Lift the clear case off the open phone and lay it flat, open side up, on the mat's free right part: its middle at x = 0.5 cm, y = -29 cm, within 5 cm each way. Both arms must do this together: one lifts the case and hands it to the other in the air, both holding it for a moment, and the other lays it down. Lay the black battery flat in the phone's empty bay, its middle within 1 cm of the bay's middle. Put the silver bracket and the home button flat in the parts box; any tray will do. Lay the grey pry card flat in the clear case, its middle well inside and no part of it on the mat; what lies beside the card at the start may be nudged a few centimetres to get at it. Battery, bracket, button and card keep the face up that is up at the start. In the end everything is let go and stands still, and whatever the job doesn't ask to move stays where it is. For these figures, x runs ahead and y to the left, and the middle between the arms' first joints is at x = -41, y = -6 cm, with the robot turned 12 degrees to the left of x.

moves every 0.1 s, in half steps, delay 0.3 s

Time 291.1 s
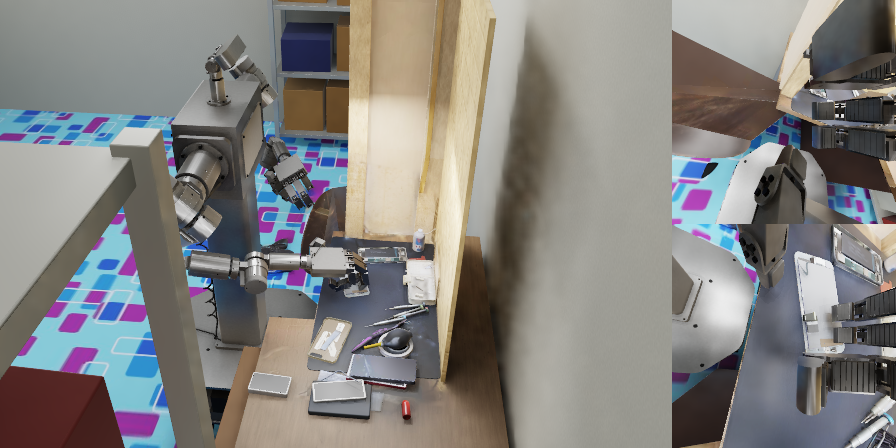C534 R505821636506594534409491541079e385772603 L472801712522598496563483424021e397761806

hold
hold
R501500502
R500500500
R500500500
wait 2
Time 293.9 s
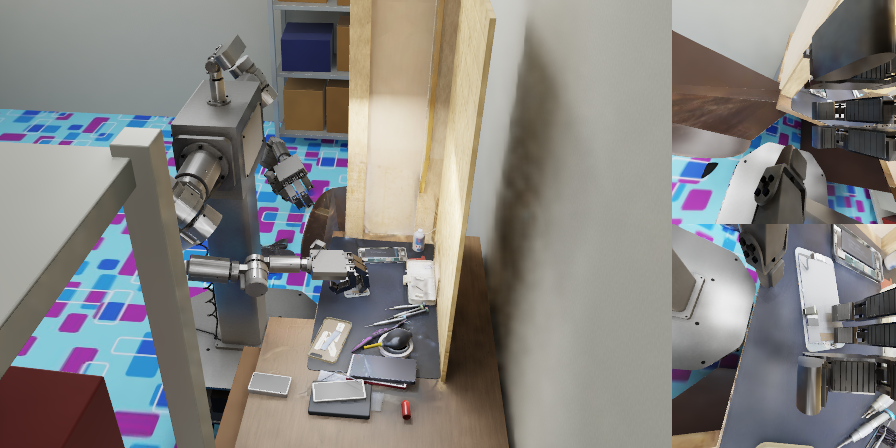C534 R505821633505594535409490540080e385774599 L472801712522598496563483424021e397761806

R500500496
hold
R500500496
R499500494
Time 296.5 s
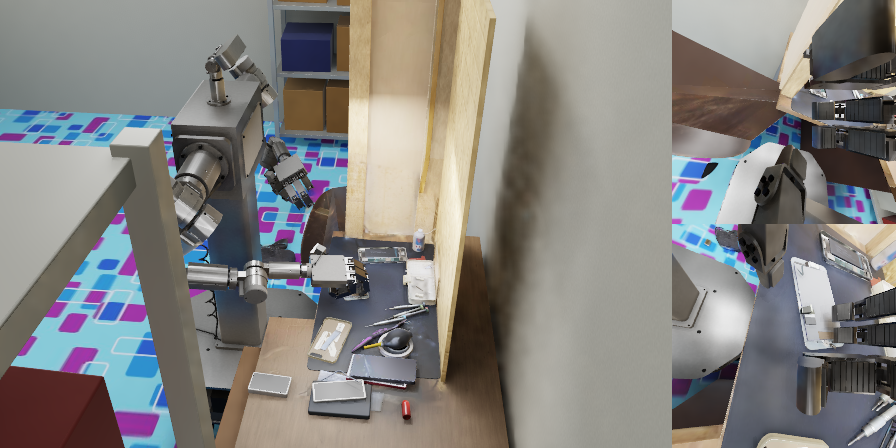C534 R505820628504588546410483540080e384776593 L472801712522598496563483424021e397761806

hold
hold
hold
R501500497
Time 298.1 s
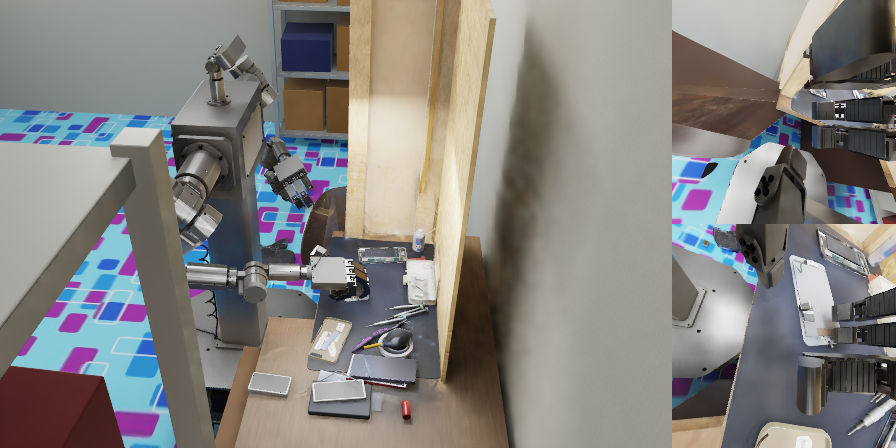C534 R505820626505589546411483542080e384776593 L472801712522598496563483424021e397761806

hold
hold
hold
hold
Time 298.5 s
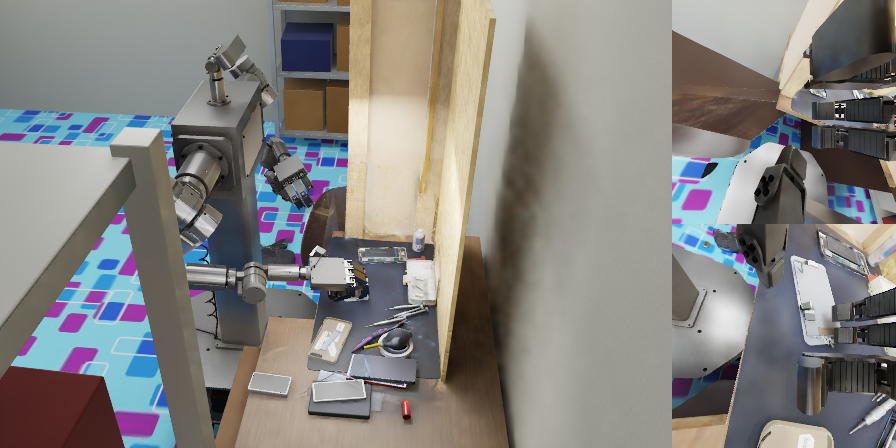C534 R505820625505588547411483542080e383776593 L472801712522598496563483424021e397761806

R498500496
R498498496498498501500
R499498498
R498500496
R498500496
R497500497
R496502495
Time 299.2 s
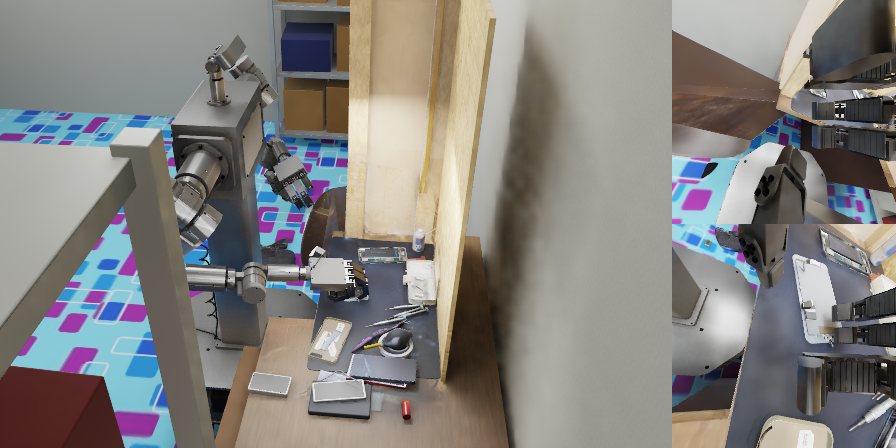C534 R504820624504589546410483541080e383776591 L472801712522598496563483424021e397761806

R498500496
R499500498
R497500499
R495500498
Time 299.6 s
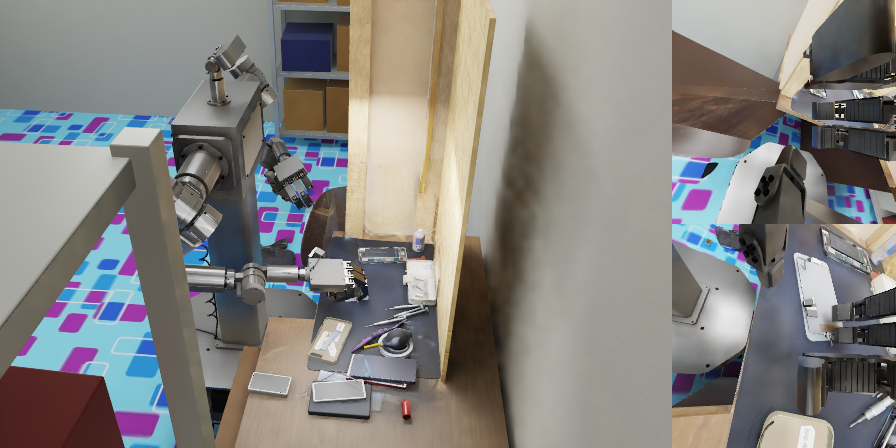C534 R504820624504589546410483541080e383776591 L472801712522598496563483424021e397761806

R497500497
hold
hold
hold
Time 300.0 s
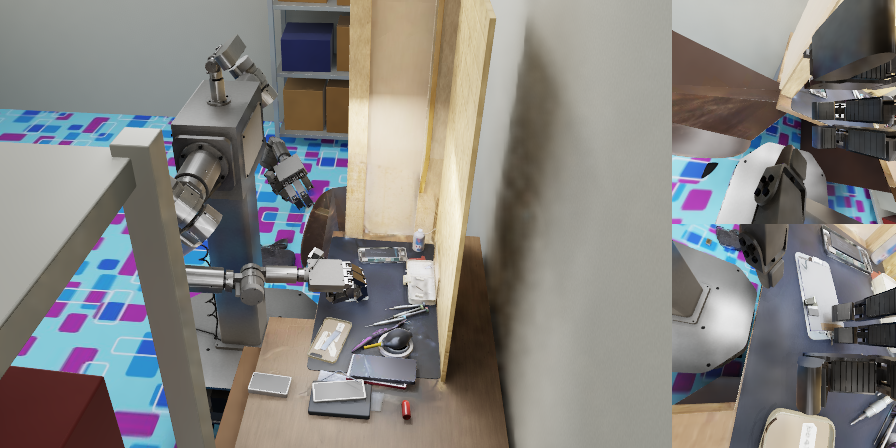C534 R503820623504589546410483541080e382776590 L472801712522598496563483424021e397761806

hold
R504494500
R509490500
R508486494496500500500
R510482487491500500500
R508490483485500500493
R504500480479500503493
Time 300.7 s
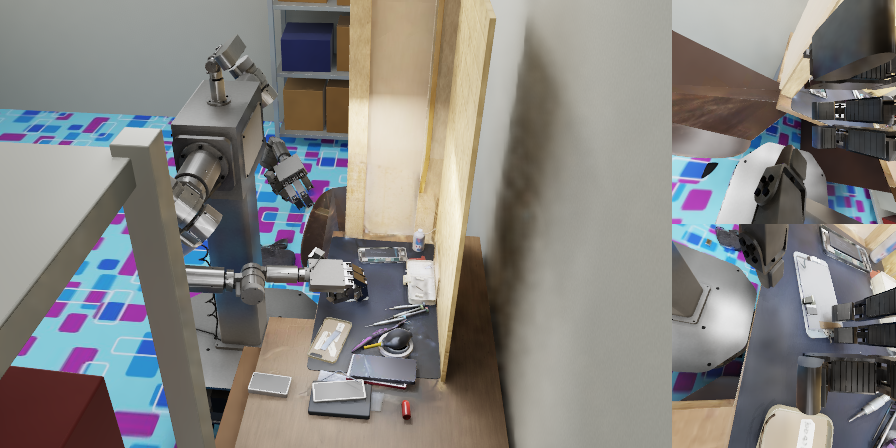C534 R504819622504589545411483542080e383777590 L472801712522598496563483424021e397761806

R503502481480500505500
R501500488490500502500
R500502489490500502496
R501502487486500502500
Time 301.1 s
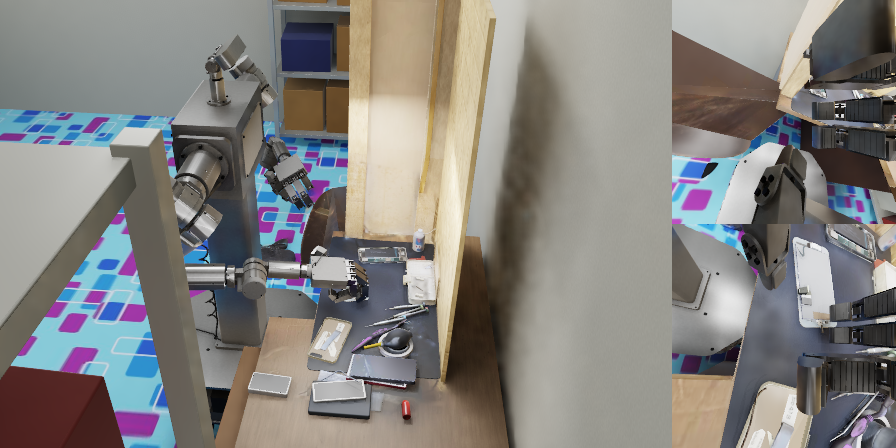C534 R505818618503594533411487543071e383777590 L472801712522598496563483424021e397761806

R502502486487500501500
R503502488487500501500
R502502490487500501500
R500500491490500502495
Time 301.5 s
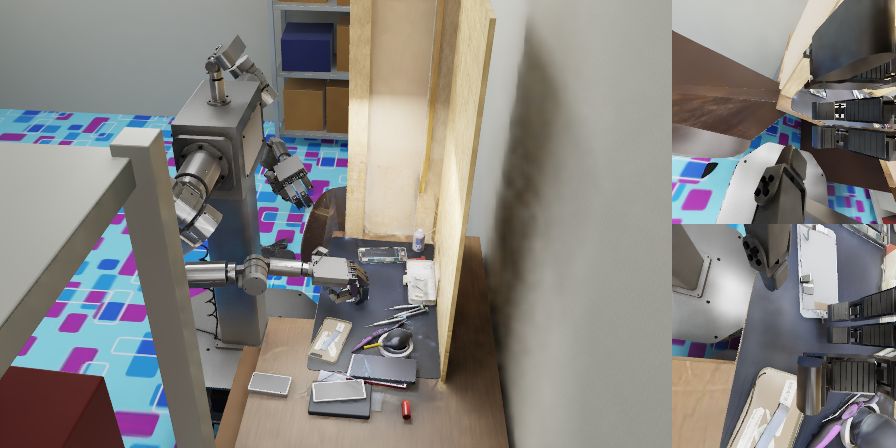C534 R505818616501597525411490544066e384777591 L472801712522598496563483424021e397761806

R500502491492500501495
R500502491492500501500
R501502493492502501500
R501502493494502501500
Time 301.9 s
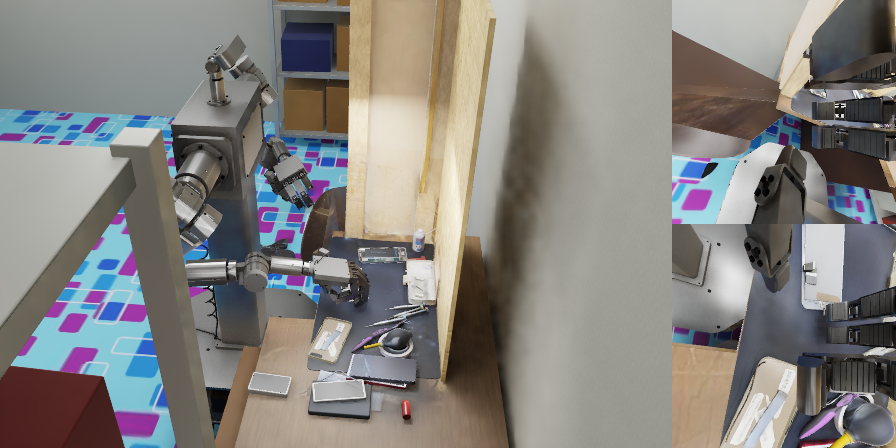C534 R506818613500599516411493545061e384776593 L472801712522598496563483424021e397761806

R501500493494500501500e503504492
R500500496e502506490
R501502493494500501500
R500502496494500501500
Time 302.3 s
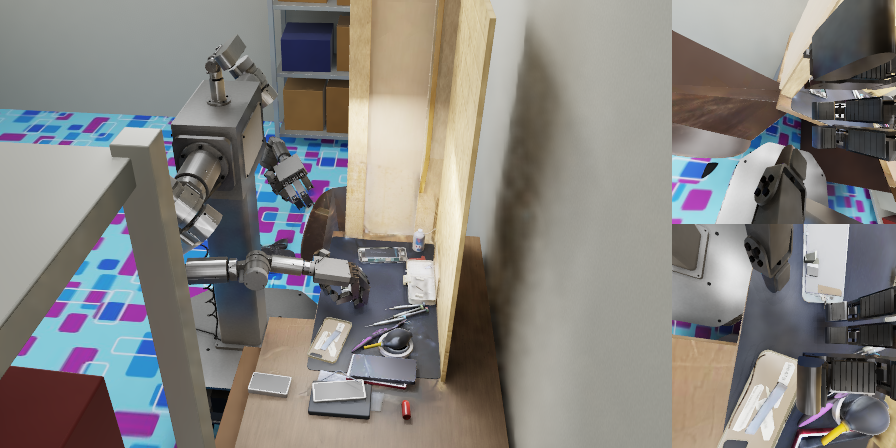C534 R506819612499599511412494546060e385776594 L472801712522598496563483424021e397761806

R501500497
R501502497496500502500
R501504497
R501504497
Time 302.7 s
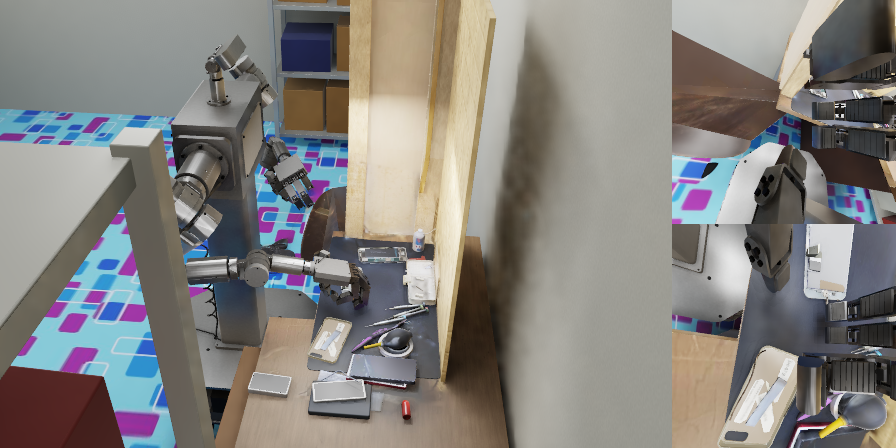C534 R506819611499600507411496546060e385776594 L472801712522598496563483424021e397761806

R501502497497500499500
R499504498
R500504496496500502500
R500504496
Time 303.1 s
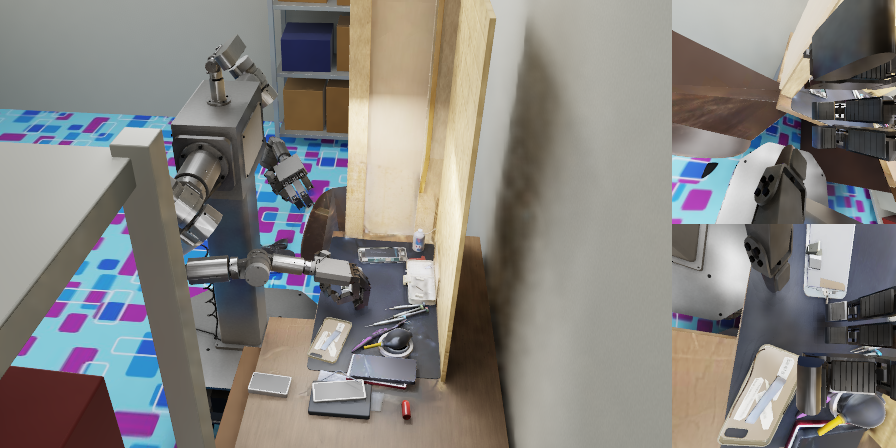C534 R506819610499600505411496546060e385776594 L472801712522598496563483424021e397761806

R499504498497500499500
hold
hold
hold
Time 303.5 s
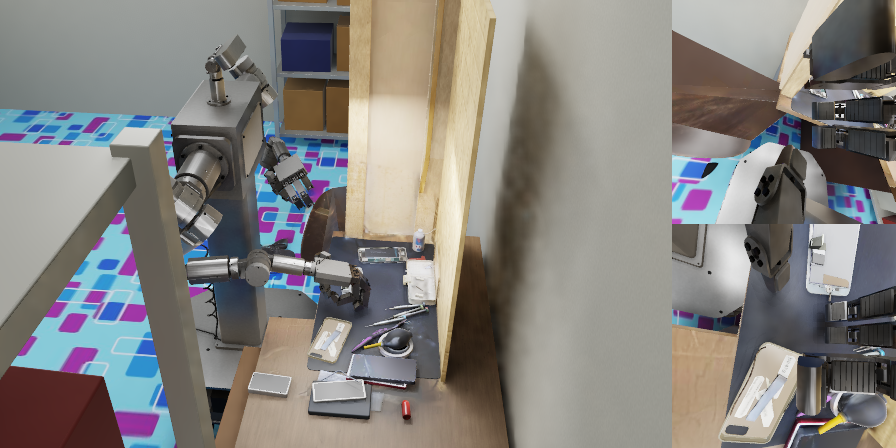C534 R506820610498600503411497546060e385776594 L472801712522598496563483424021e397761806

hold
R503500501500498500500
R503502501499496503500
R503504501499494503500
hold
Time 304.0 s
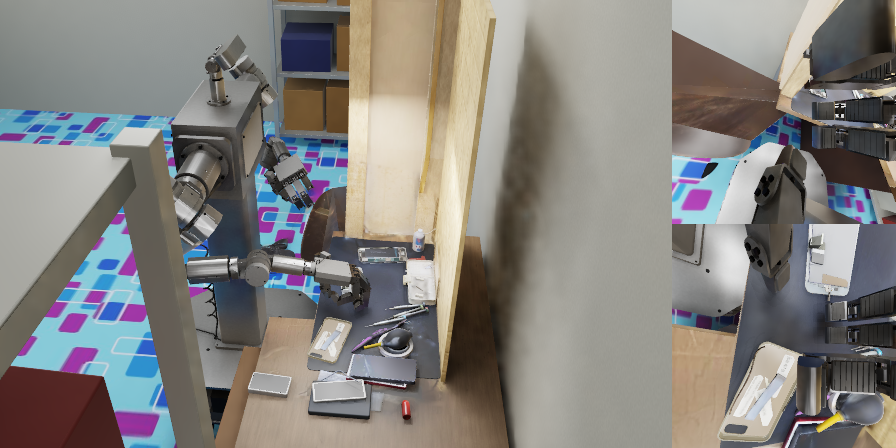C534 R506820610499600502411498546060e385776595 L472801712522598496563483424021e397761806

R502504499
R503504501500496500500
hold
hold
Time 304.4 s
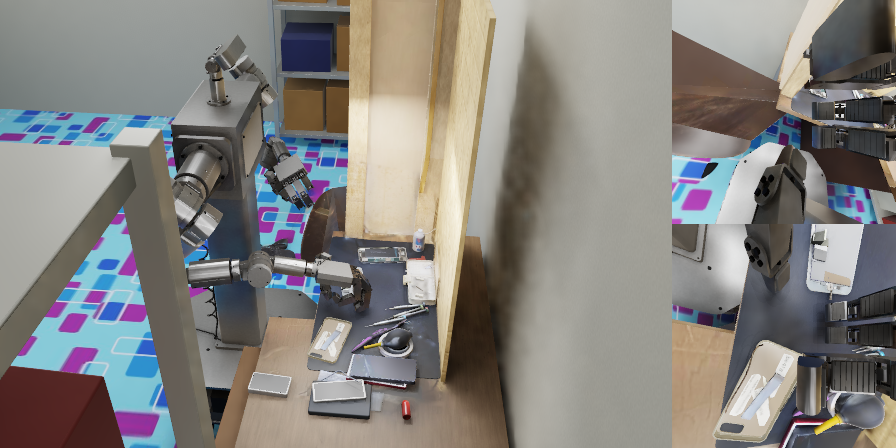C534 R507821609497600501410497544060e387778591 L472801712522598496563483424021e397761806

hold
hold
hold
R500502500
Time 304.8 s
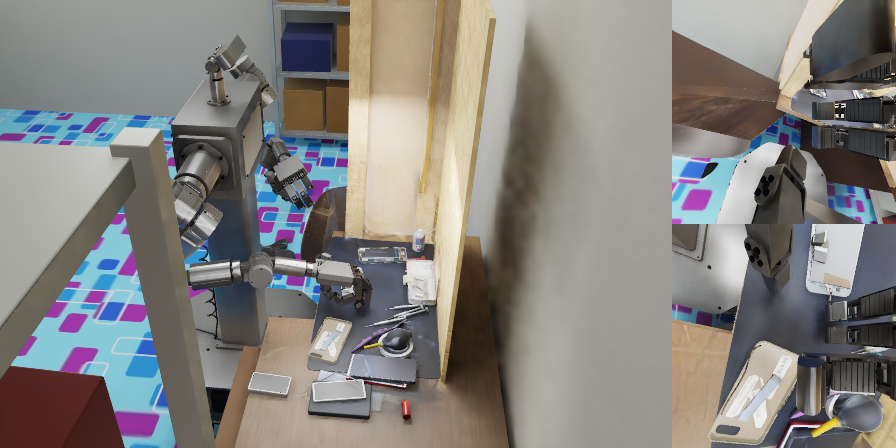C534 R507821610497600501409497542060e387779589 L472801712522598496563483424021e397761806

R500504500
R500506500
hold
R500502500
R500504500
R500506500
R500504500
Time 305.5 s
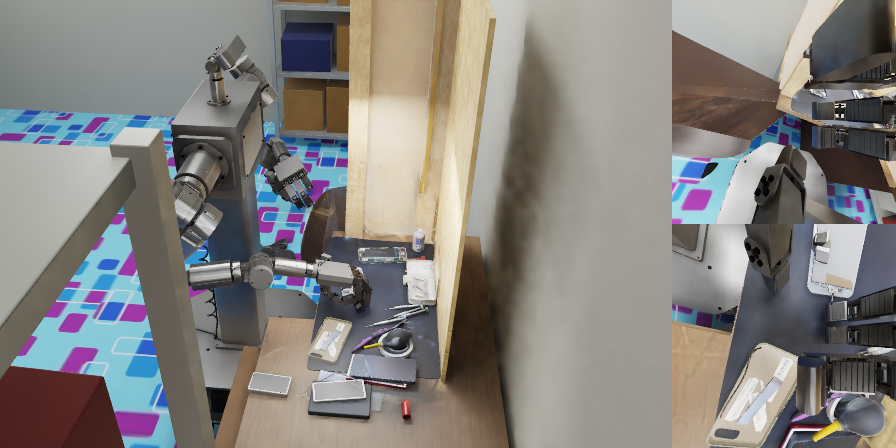C534 R507822610497600502409497542060e387779589 L472801712522598496563483424021e397761806

R500504500
R500506500
hold
R500502500
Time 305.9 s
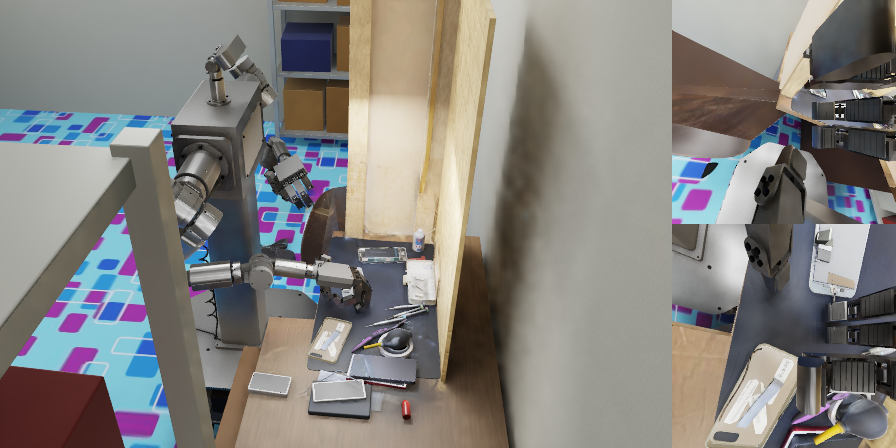C534 R507823610497600502409497542060e387779589 L472801712522598496563483424021e397761806

R500504500
R500504500
hold
hold
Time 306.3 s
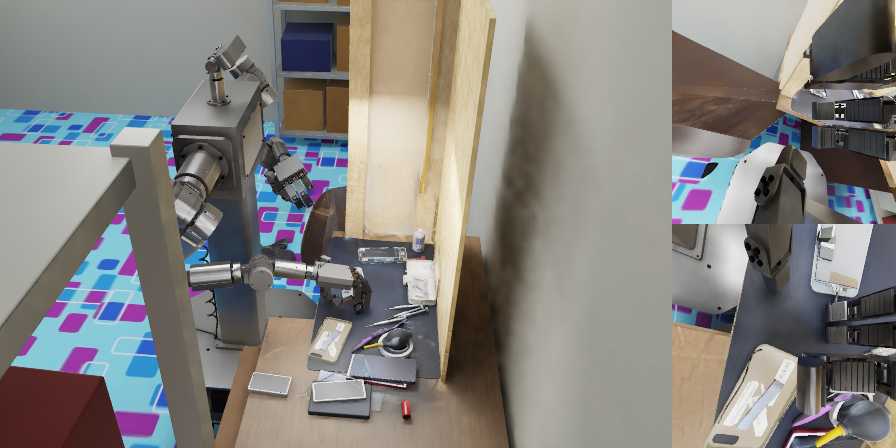C534 R507824610497600502409497542060e387779589 L472801712522598496563483424021e397761806

hold
hold
R500498500
R498496501
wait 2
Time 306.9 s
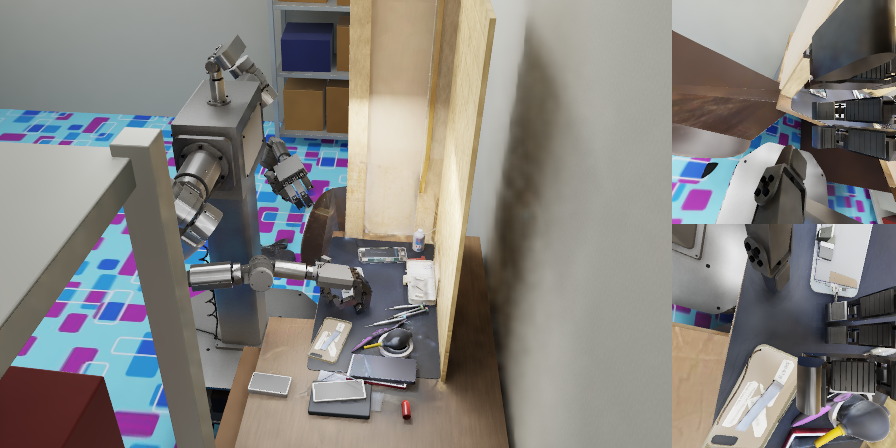C534 R507824610498600502409497542060e387779589 L472801712522598496563483424021e397761806

R506498499
R511496500
R509496505
R506500508
R502500510
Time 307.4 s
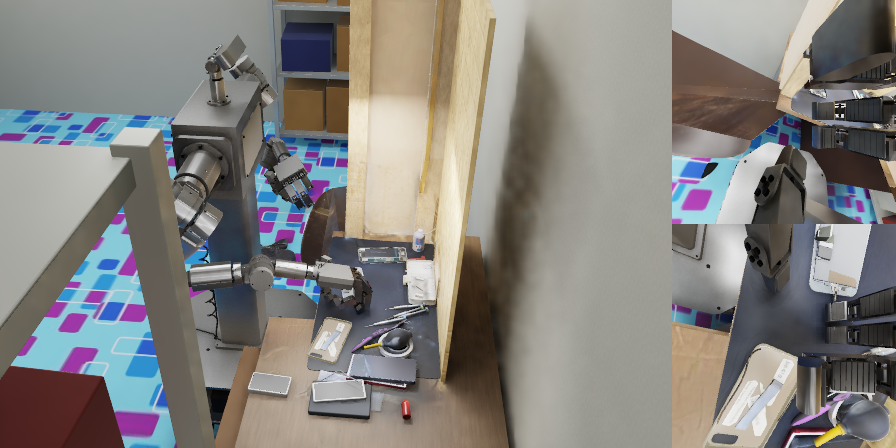C534 R507824610497600502409497542060e388779589 L472801712522598496563483424021e397761806

R500500511
R500498509
R499498507
R500500509
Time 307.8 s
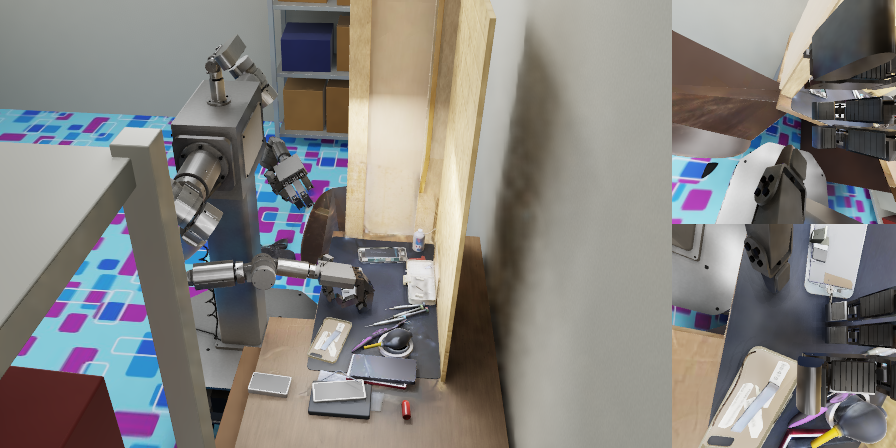C534 R509823611497600502409497542060e389779591 L472801712522598496563483424021e397761806

R500500509
R501498506
R500498504
R500500504
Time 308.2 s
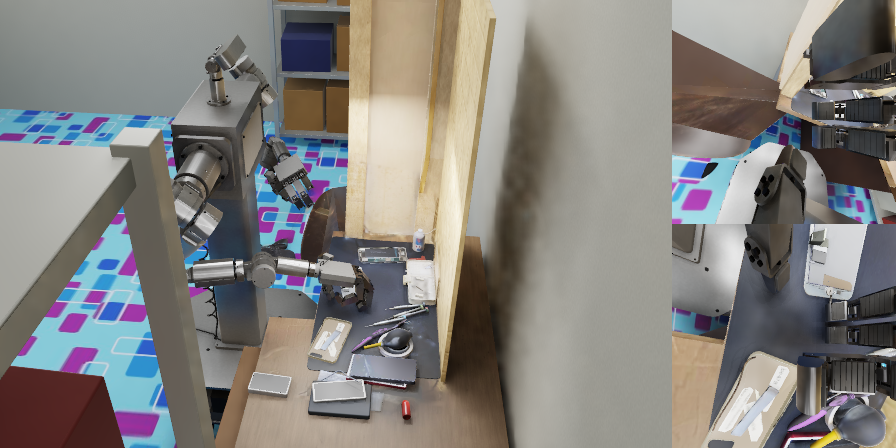C534 R508824613497600502409497542060e389778593 L472801712522598496563483424021e397761806

R500500504
R500500504
R500500504
R500498504
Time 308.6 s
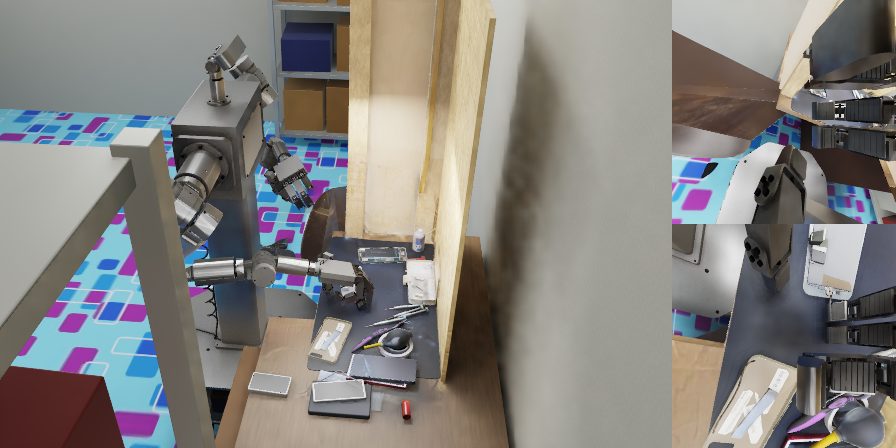C534 R508823614497600502409497542060e389778594 L472801712522598496563483424021e397761806

R498498505
R500500504
R500500504
hold
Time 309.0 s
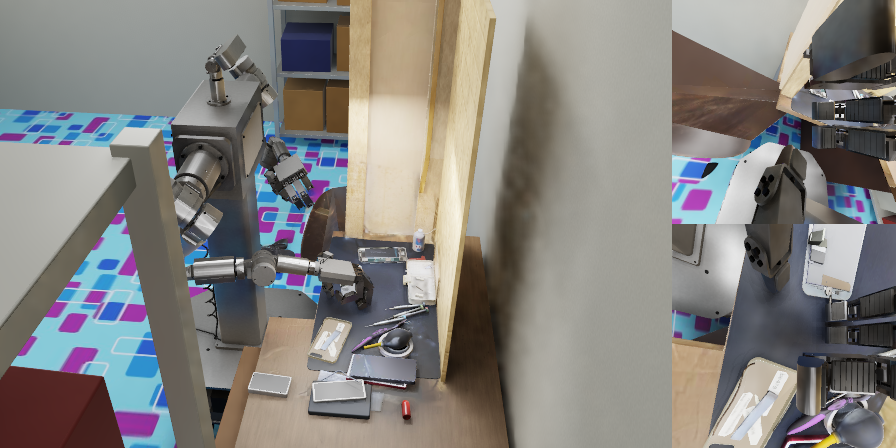C534 R508823615497600502409497542060e389777595 L472801712522598496563483424021e397761806

R500500504e499502494
R500500504
R499498503
R500498504
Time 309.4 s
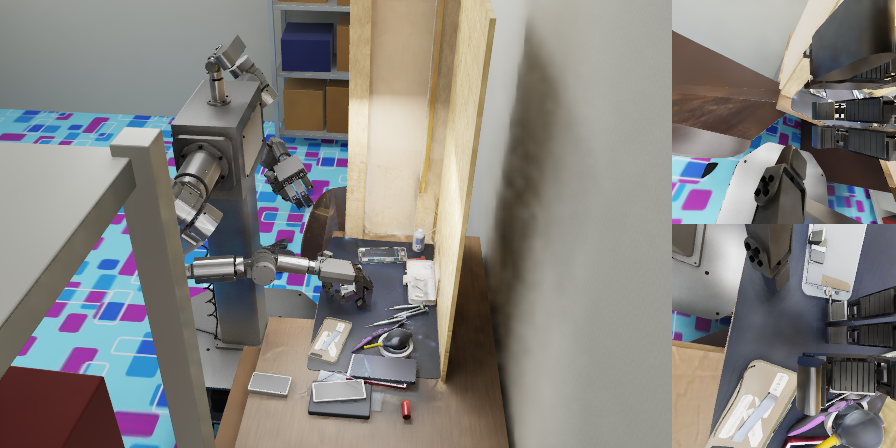C534 R508823616497600502410496542060e389777596 L472801712522598496563483424021e397761806

R501500502
hold
hold
hold
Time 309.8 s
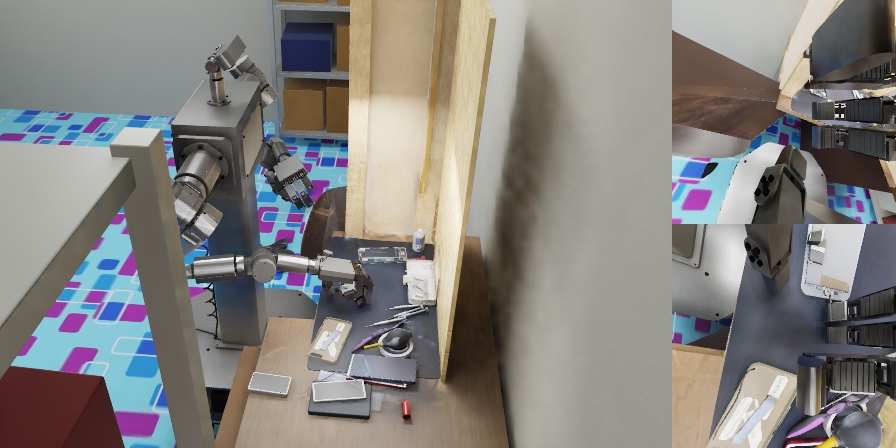C534 R508823616497600502409497542060e389777595 L472801712522598496563483424021e397761806

L504504489500498500492
L510508478500496500492
R500500500502498499500 L511508475498494501500
L512508477
R501500497 L511506480500496500500
L511506480500496500494
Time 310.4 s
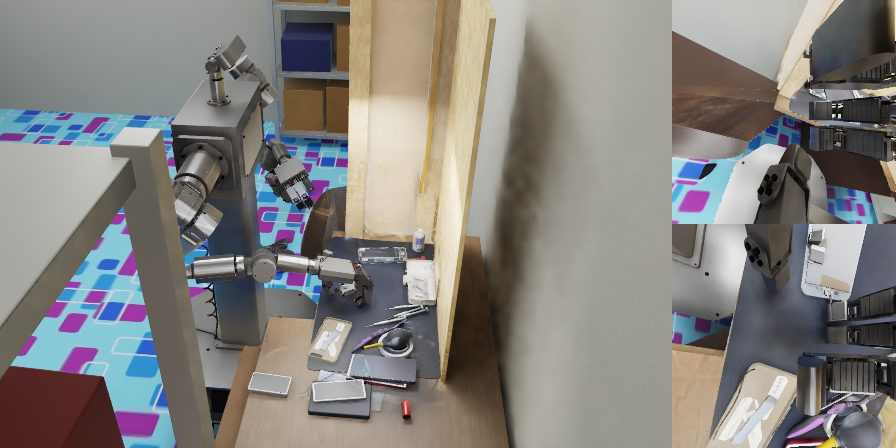C534 R508823617497600502409497542060e389777595 L473801709522597496565483426012e397763804

L510508478500496500494
L512508477500494500500
L512508477
L511508475500496500500
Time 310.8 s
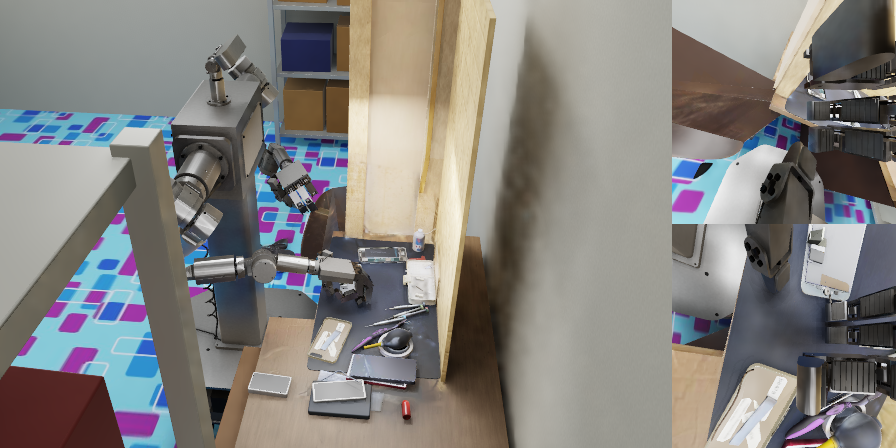C534 R508823617497600502409497541060e389778594 L476803705522598497567482428004e397766799

R499500498502498499500 L512508477499494498500
L512508477499494498500
L508506483
L509504485500498500495
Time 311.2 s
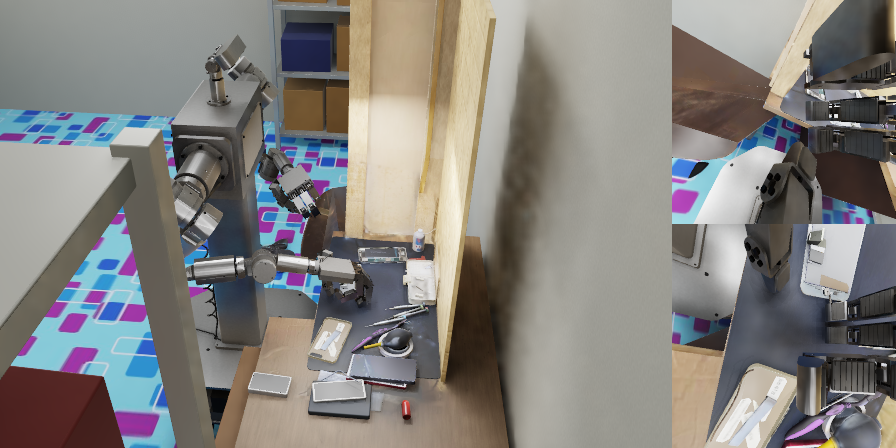C534 R508823617498600502409497541060e389778594 L478805700522597497570482430003e397769793

L513508481500498500495
R501500497 L514508478
L514508478500496500500
R500500500502498499500 L517508479
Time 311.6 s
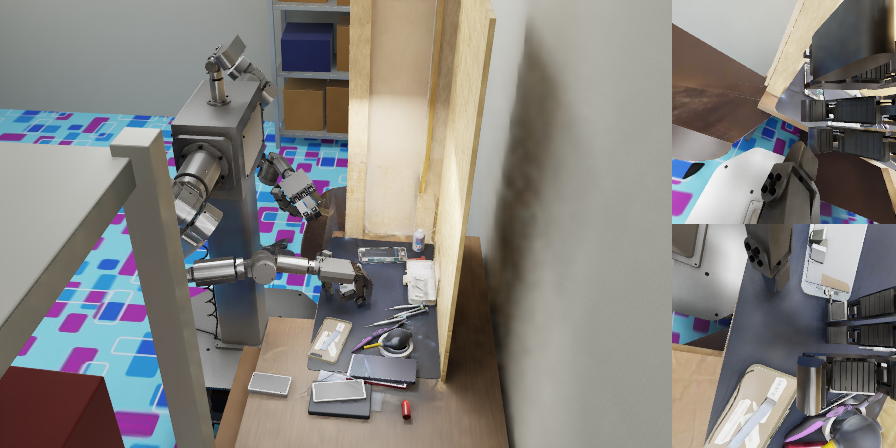C534 R508824617498600503409497540060e389778593 L480807696523597498571482432000e397771788

L516508477
L514508478500496500500
L511506484
L511506486
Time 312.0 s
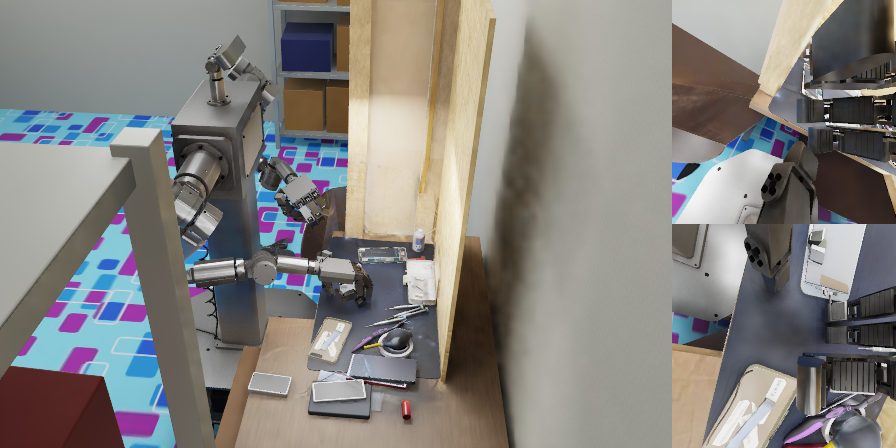C534 R508824617498600503408497540060e389779592 L483808691523597498573482434000e399773783

R499500498 L517508484
R501500497502500499500 L520508480
L520506480
L518506481
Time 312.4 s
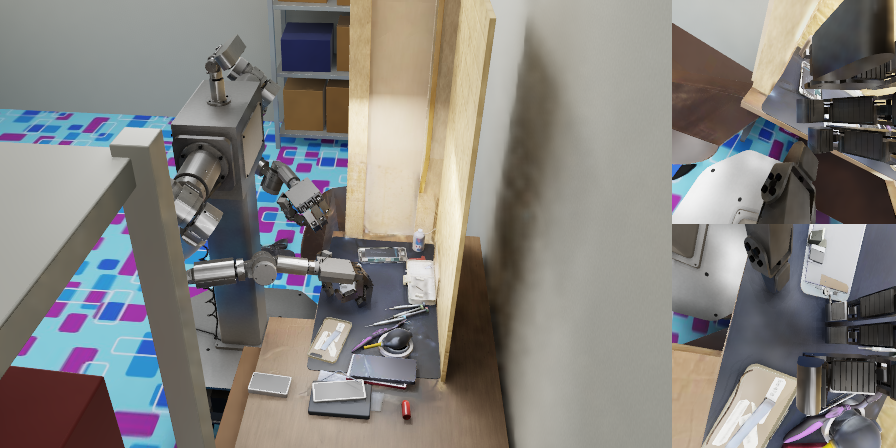C534 R508823617498600503408497540060e389779591 L486810687522597499574482435000e401775779

R500500500502498499500 L518508481
Re500506485 L517508479
R499500498 L516506482
L519508483
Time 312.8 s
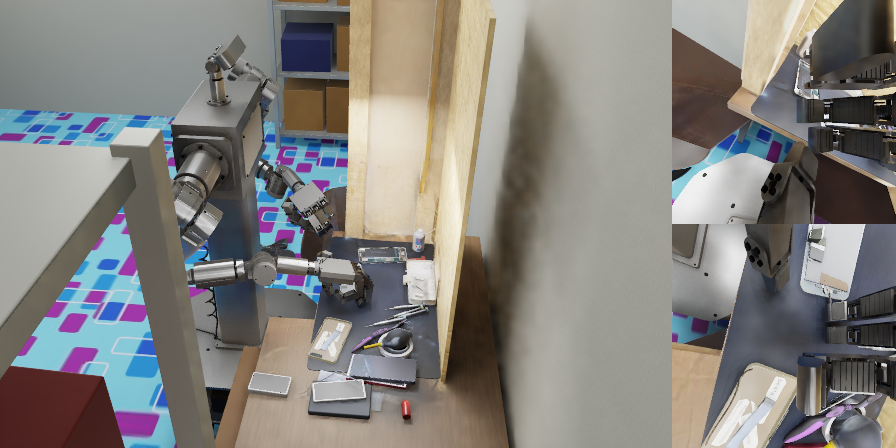C534 R508824616498600504408497539060e389779591 L490812683522597499574482435000e405778775

L520508480
R502500499 L518506481
R501500497502498499500 L518506481
L518508481e511506471
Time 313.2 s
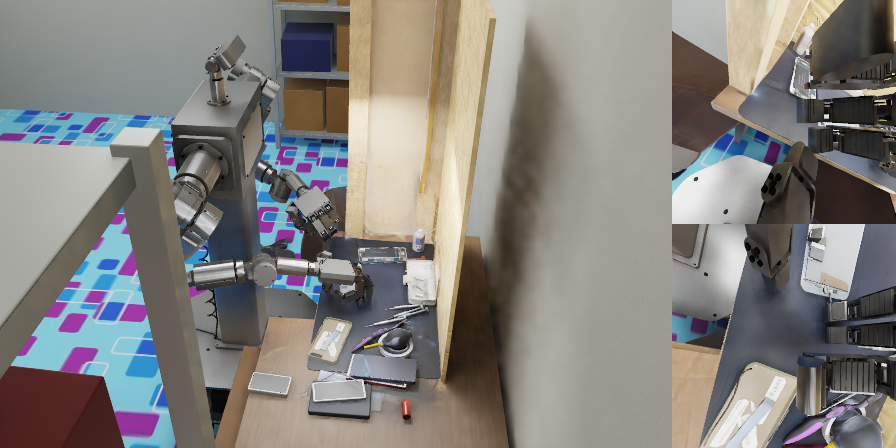C534 R508824616498600505408497539060e389779589 L493814680522598498574482435000e408779772

L520508480
L520508480
L513504485
L513504485
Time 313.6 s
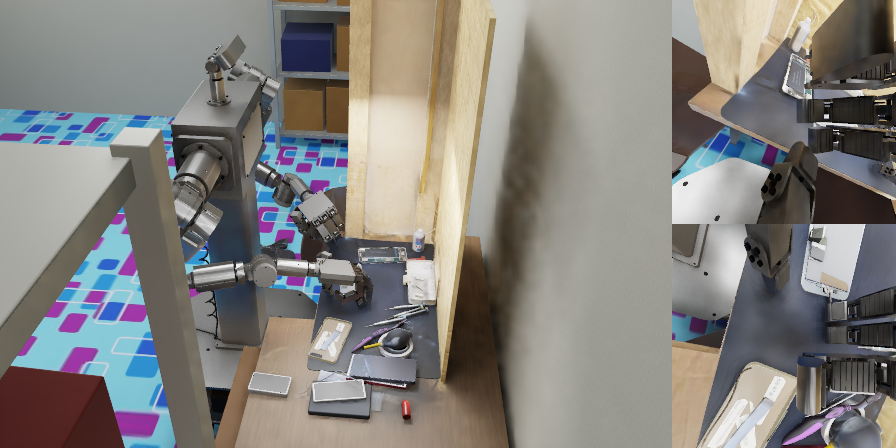C534 R508824616499600505408497538060e389780588 L497815674522598498574482435000e412781766

R499500498502498499500 L517508484
L520508482
L520506482
R502502499 L519506483
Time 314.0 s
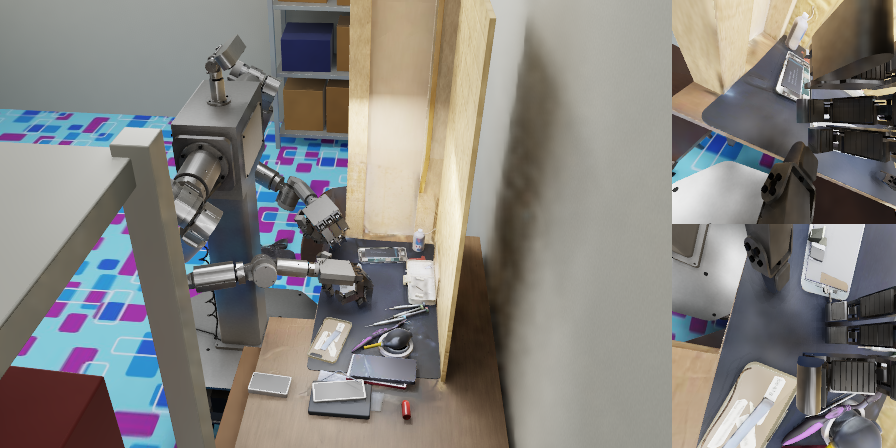C534 R508824616499600506407497538060e389780587 L501817671522598499574482435000e415782762

R501502497 L519508483
L512504488
R500500500502498499500 L515504489
L519508485
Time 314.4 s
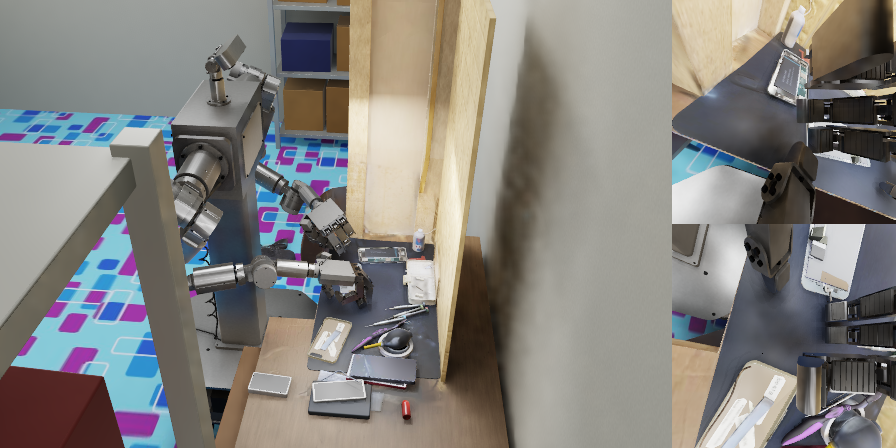C534 R508824615499600506407497537060e390781586 L505819668522598499574483435000e419782758

L519506485
R501500497 L518506487
R501500497502498499500 L517506488
L511502491
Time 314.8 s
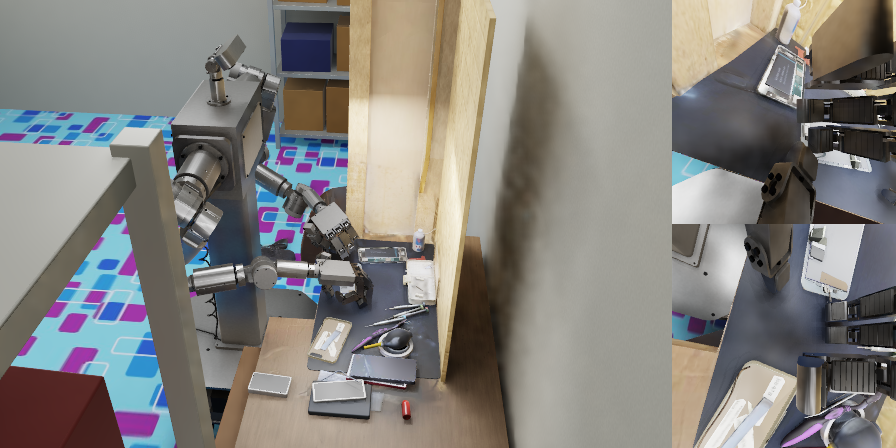C534 R508824616499600507407497537060e390781585 L508820664522598499574482435000e423782755

L510502493
L512504492
L512504492
L512504492
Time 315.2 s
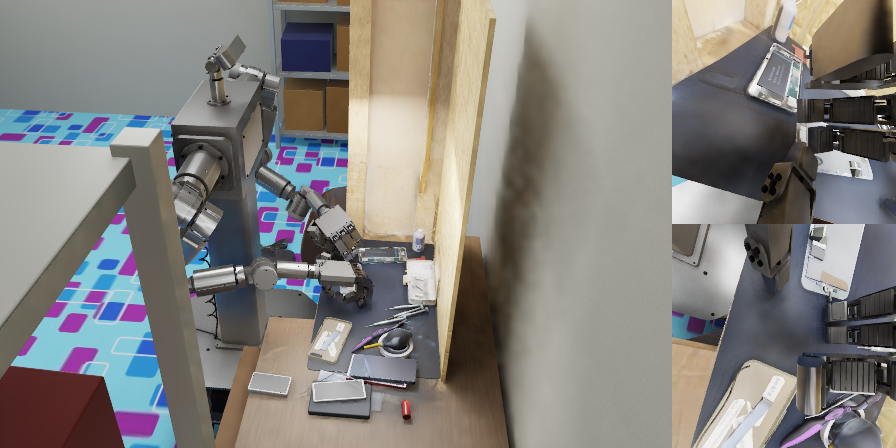C534 R508824615499600507407497536060e390781584 L511821662522598499574482435000e426782752

L510504493
R499500498501498497500 L508502494
L508502494
L506502495
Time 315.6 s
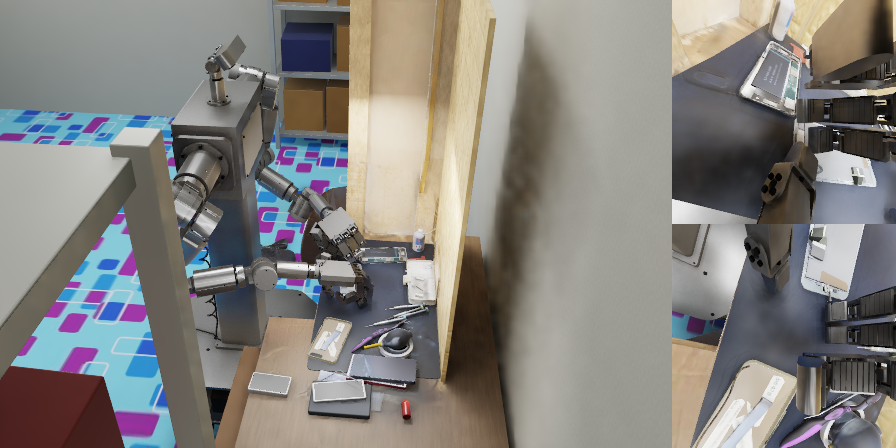C534 R508824615499600507407497536060e390781584 L514823661522598499574482435000e429782750

L506502495
L506502495
L503500497
L503500497
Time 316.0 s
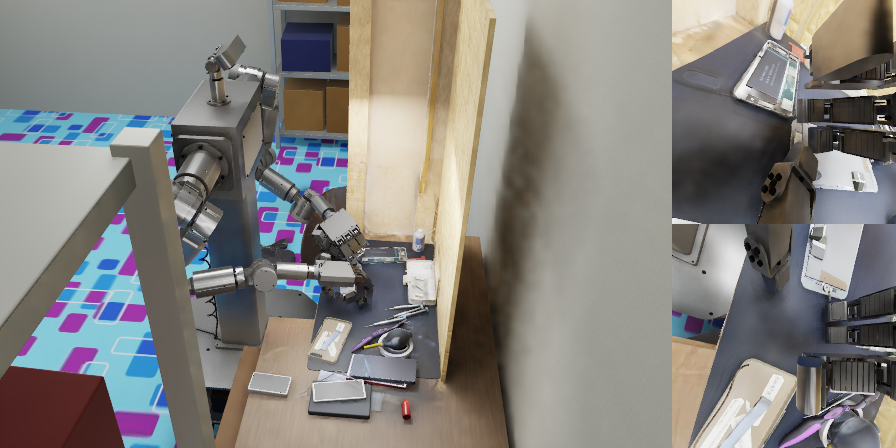C534 R509823615500600508407498536060e390781583 L515823659522598499574482435000e430782748

L505502498
L504502498
L504500498
L503500497
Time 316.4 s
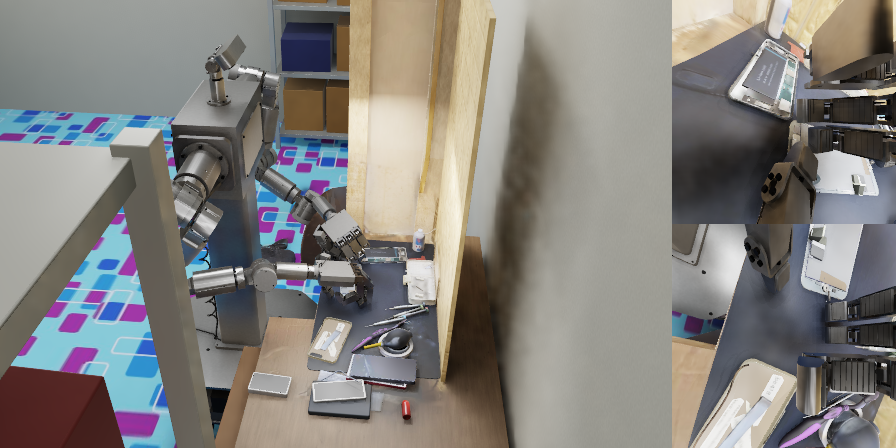C534 R509823615501600508407498535060e390781583 L516823659522598499574482435000e431782748

L503502497
L505502498
L505500498
L503500497
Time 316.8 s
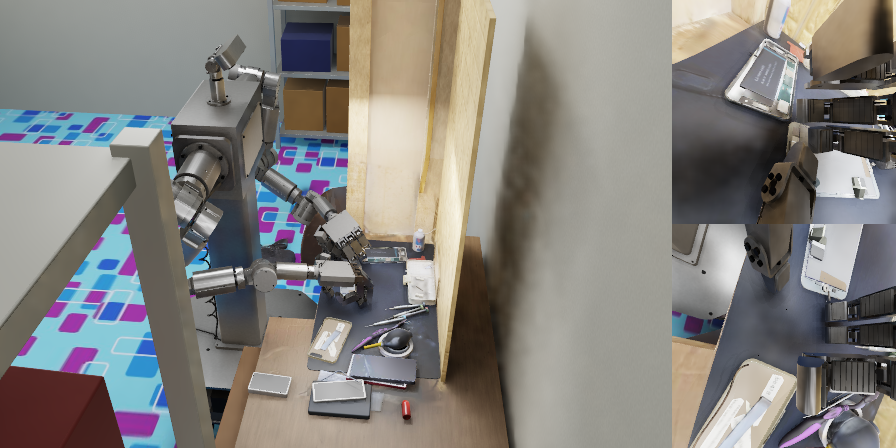C534 R509823615501600508406498535060e390781583 L517824658522598499574482435000e432782747

L503502497
L504502498
L504500498
hold
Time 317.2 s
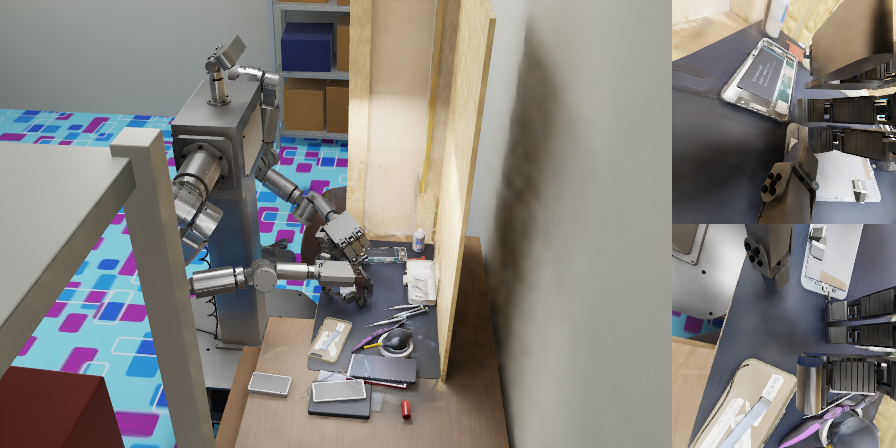C534 R509823615501600508406498535060e390781583 L518824658522598499574482435000e433781746

hold
hold
hold
L500502500
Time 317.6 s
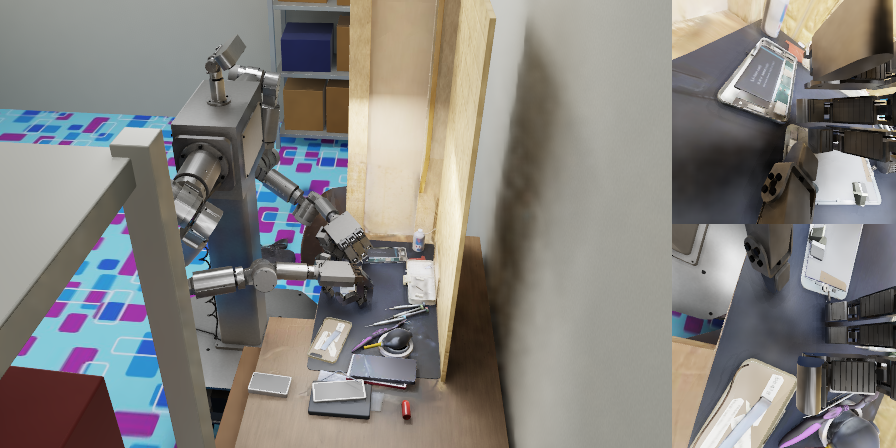C534 R509823615501600508406498535060e390781583 L518824657522598499574482435000e434781746

L500504500
L500506500
L500506500
L500504500
L500504500
L500504500
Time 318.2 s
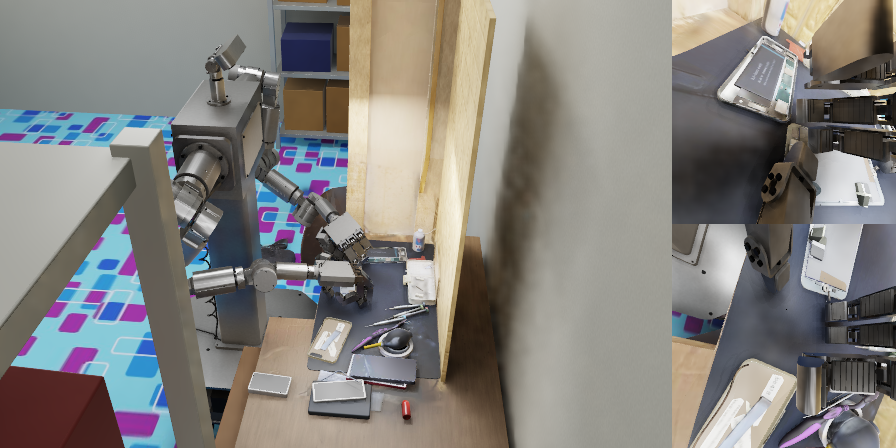C534 R509823615501600508406498535060e390781583 L518825657522598499574482435000e434781746

L500504500
L500504500
L500504500
L500506500
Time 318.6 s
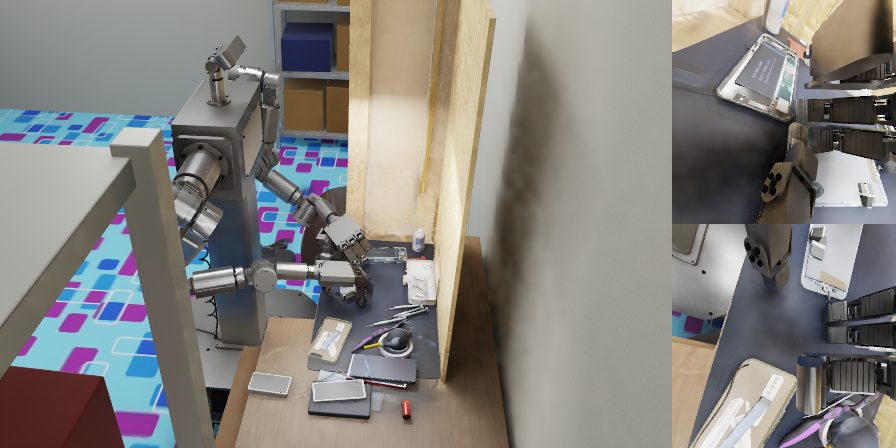C534 R509823615501600508406498535060e390781583 L518826657522598499574482435000e434781745

hold
hold
L500504500
L500506500
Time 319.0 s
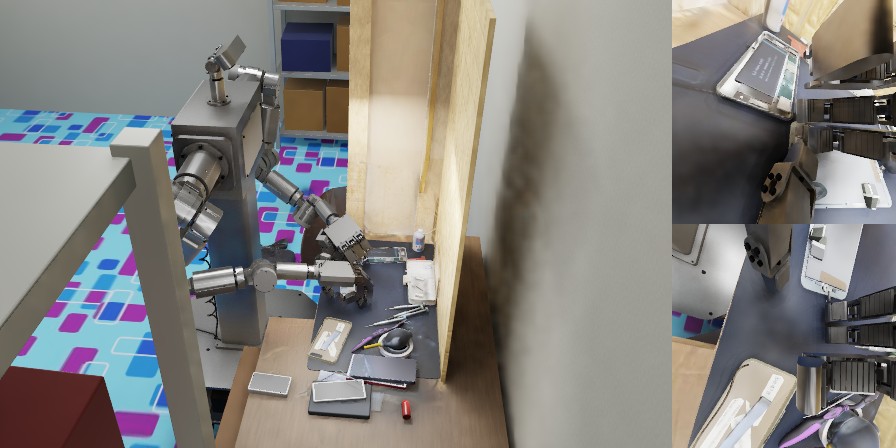C534 R509823615501600508406498535060e390781583 L518827657522598499574482435000e434781745

L500504500
L500504500
L500506500
L500500500
